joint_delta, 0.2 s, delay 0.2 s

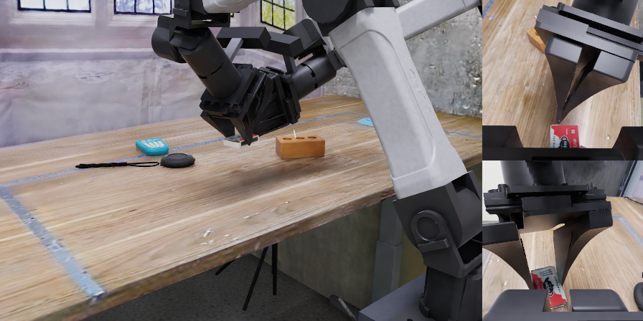R joints 32 131 103 -5 -45 -29, 448 151 97, 14 91 -39, 99 -11 7, 0. L joints 4 121 107 -68 43 78, 433 197 103, 14 -68 -72, -97 -23 2, 35. Camera -214 717 321, 74 -60 -30, -63 -78 0

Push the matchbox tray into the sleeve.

R469499498518501500500 L515549541513505488496
